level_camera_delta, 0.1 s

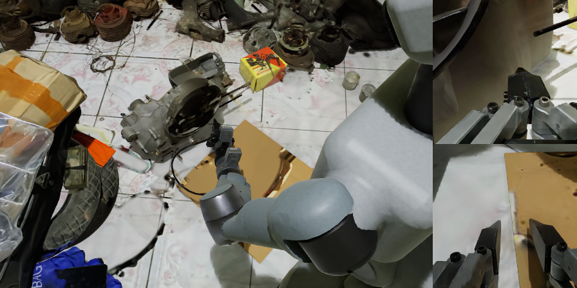R 234 1300 489, -60 57 -55, -70 -6 71, 30. L -9 1240 843, -19 19 96, 96 25 14, 0. Camera 1321, 0 86 52, 100 0 0

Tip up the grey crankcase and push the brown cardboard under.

R500500500500500500501 L500500500500500500500
